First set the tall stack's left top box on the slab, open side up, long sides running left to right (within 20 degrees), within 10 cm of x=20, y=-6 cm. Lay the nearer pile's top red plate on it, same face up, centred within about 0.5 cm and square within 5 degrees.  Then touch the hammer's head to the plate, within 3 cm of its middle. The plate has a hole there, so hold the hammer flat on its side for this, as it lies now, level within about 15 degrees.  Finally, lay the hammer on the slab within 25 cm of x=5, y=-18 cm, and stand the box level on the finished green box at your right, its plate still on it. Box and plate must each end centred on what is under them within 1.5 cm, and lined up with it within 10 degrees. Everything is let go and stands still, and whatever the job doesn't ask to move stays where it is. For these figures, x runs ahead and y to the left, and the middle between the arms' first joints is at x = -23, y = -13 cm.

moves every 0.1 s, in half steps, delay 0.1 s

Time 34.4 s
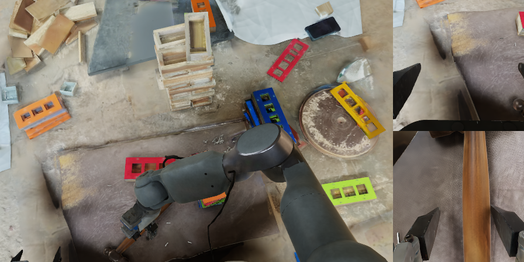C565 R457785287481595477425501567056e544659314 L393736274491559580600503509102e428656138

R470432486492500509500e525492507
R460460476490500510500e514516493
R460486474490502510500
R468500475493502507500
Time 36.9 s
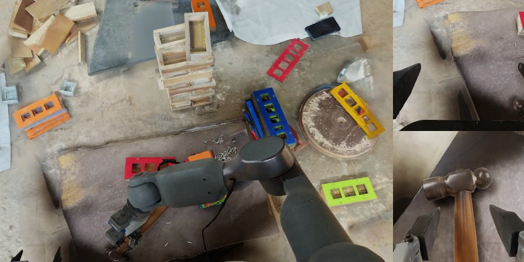C565 R441782277468588466427500569056e544668308 L393736274491559580600503509102e428656138

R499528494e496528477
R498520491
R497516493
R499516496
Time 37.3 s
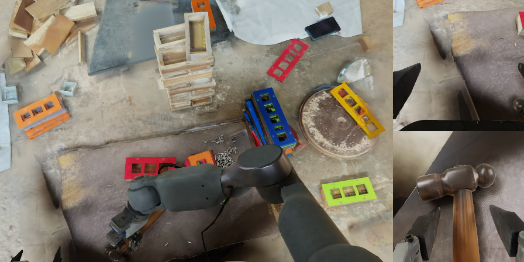C565 R441786276468588466427500569056e543671305 L393736274491559580600503509102e428656138

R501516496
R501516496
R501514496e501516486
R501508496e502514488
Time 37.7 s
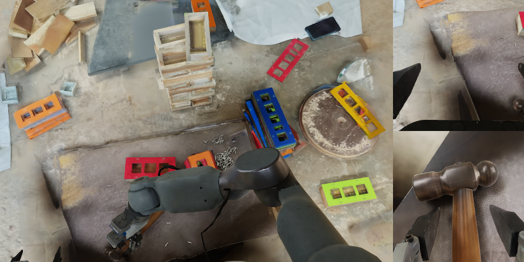C565 R440789276468588466427500568056e542673303 L393736274491559580600503509102e428656138

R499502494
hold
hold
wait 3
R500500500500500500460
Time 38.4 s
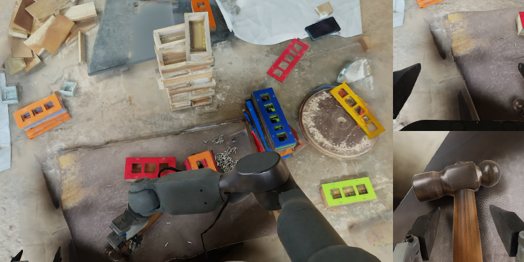C565 R440790275468588466427500568056e542674302 L393736274491559580600503509102e428656138

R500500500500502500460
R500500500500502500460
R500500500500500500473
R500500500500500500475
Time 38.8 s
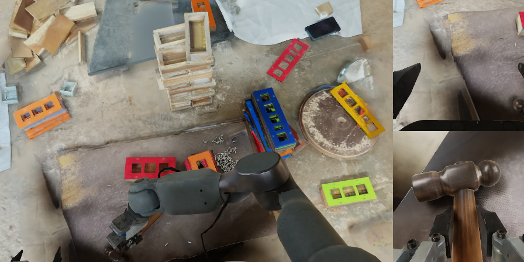C565 R440790275468588466427500569026e542674302 L393736274491559580600503509102e428656138

R500500500500500500475
R502500500500500500475
R500480500
R500460500
R498434508
R495420515
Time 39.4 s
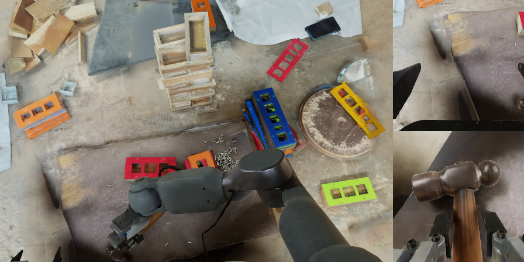C565 R442786276469589466428501569026e544673304 L393736274491559580600503509102e428656138

R496432522
R496448522e520490510
R498470510e512500500
R494484501
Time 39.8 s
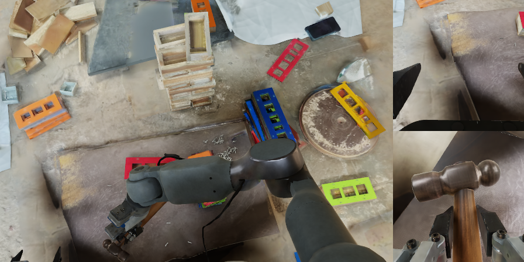C565 R443775280469589466427500569026e548669307 L393736274491559580600503509102e428656138

R495494495
R495494497
R494494499
R496494499
R496496499
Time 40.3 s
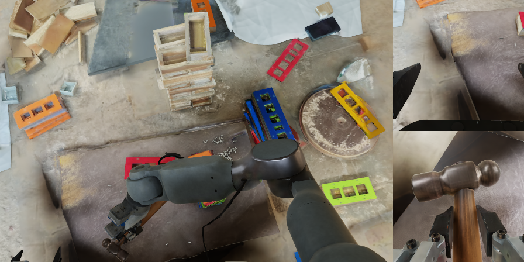C565 R442774280468589466428500569026e549669307 L393736274491559580600503509102e428656138

R498498500
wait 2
R509498524500506498490
R519498549501514496490
R529502569503520495490
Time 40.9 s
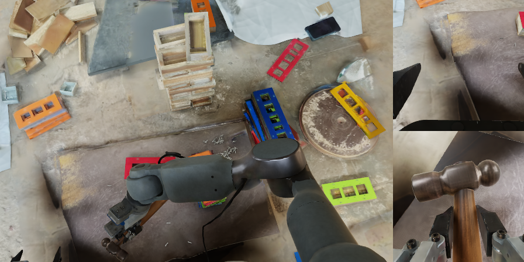C565 R443774281468589466429501571026e550668308 L393736274491559580600503509102e428656138

R531502571503520495490
R529500567501518496490
R527500567501518496490
R531502571503520495490
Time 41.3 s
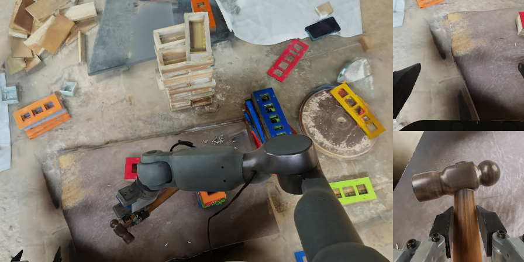C565 R448773294467590471439503579026e555667309 L393736274491559580600503509102e428656138

R531502571503520495490
R531500571503520496490
R532502572503520496490
R532502572501520494490
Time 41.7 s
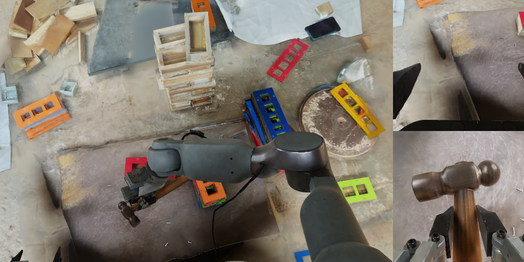C565 R453773307466591477450503587026e560665310 L393736274491559580600503509102e428656138

R531502571501520494490
R530500573503518495490
R534502572503520495490
R534502572503520495490
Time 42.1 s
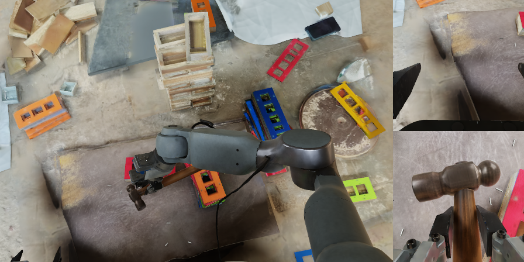C565 R458773320466592482462504592026e563664310 L393736274491559580600503509102e428656138

R534502572501520494490
R534502574501520494490
R533502570503518495490
R525502546503512496490
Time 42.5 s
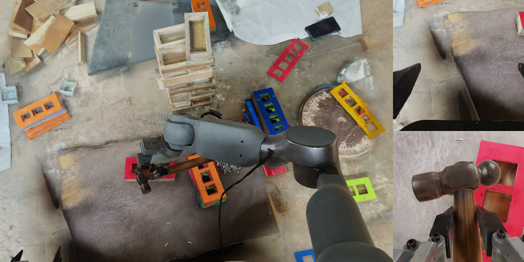C565 R463773333467594487475504597026e564663311 L393736274491559580600503509102e428656138

R519506536501510496490
R518512534501510496490
R517512536503510496490
R516510530500508498490
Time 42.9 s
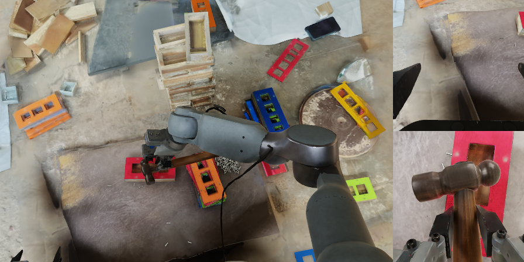C565 R466774340468594490481504598026e564663311 L393736274491559580600503509102e428656138

R509514516
R507518507
R504518501
R506516501
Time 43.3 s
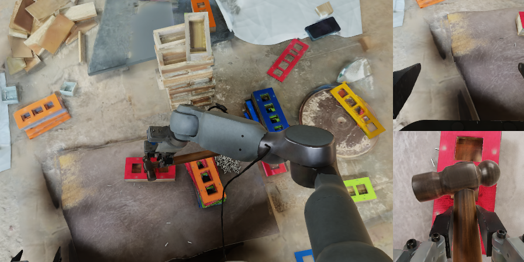C565 R466777343468594491484504599026e562663311 L393736274491559580600503509102e428656138

R506518501
R506520501
R506516501
R508510502e499492506
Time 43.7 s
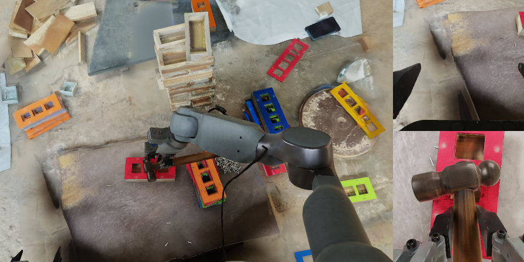C565 R466778343468594490484505599026e561664310 L393736274491559580600503509102e428656138

R508508502e501492506
R510508502
R510506502
R508506502
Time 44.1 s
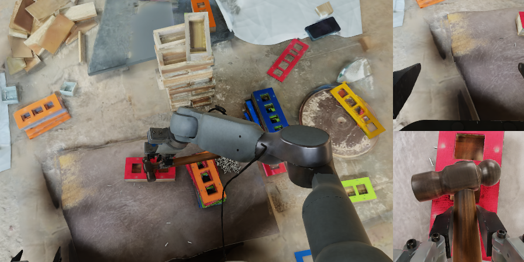C565 R466779343468594491484504599026e561663311 L393736274492559580600503509102e428656138

R508506502
R508506502
R506504501
R504504501
R504502501
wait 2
R497482483
R495462464
R482466445501512504490
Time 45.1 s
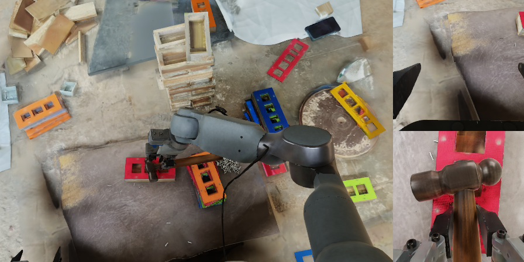C565 R469778342470595492485504599026e563663310 L393736274492559580600503509102e428656138

R466474436502524509490
R469488422500530508490
R469492420500532508490
R476492428505530505490e507472518
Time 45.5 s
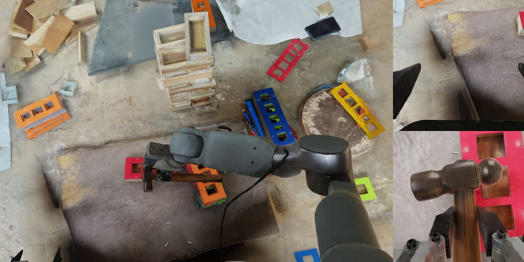C565 R464776328466594501510503600026e572666307 L393736274492559580600503509102e428656138

R478494428505530503490e504498501
R477500434503530505490
R475504434501530506490
R478520447499518506490
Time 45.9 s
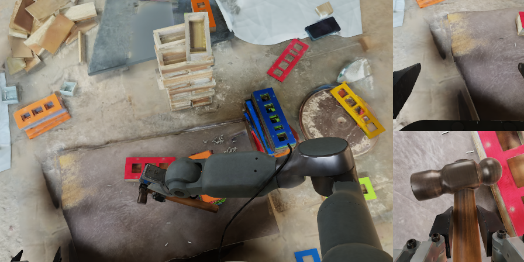C565 R462778319467594511530499595026e573666306 L393736274492559580600503509102e428656138

R475526460499504506490e477504504
R482524480e471486521
R491520496
R490516500
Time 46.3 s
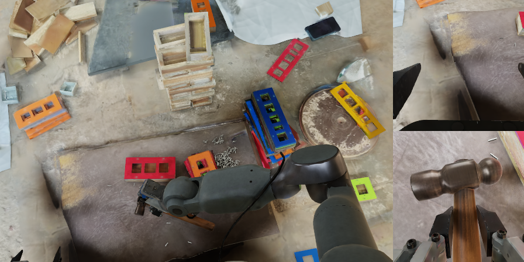C565 R460785311467593512535500594026e570670304 L393736274492559580600503509102e428656138

R488514498
R487512493e476484520
R487508495e473478525
R489500504
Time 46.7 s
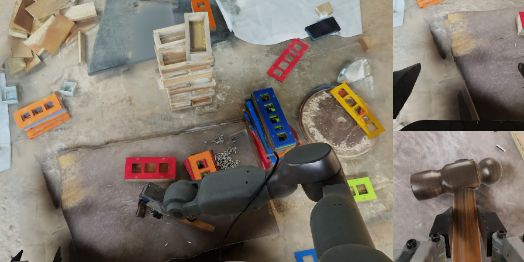C565 R460789310466593512535501594026e568669305 L393736274492559580600503509102e428656138

R491502506
R487506502
R486504499e479488514
R486500497500500502531e481486514
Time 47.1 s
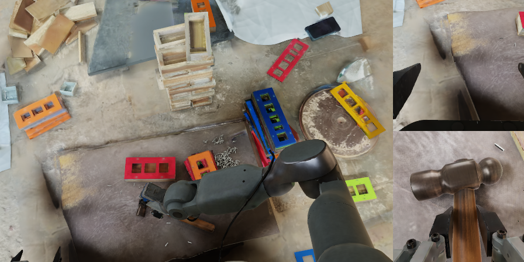C565 R460790311466593513535500594026e566668307 L393736274492559580600503509102e428656138

R490498498500500502531
R493498496500500502526
R496498497500500500509
R496498497
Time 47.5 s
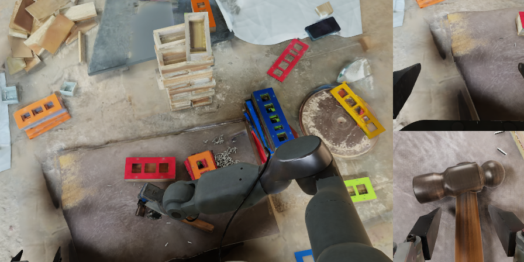C565 R459790311466593513535500594054e564667308 L393736274492559580600503509102e428656138

R496498497
R495498497
R496498497
hold
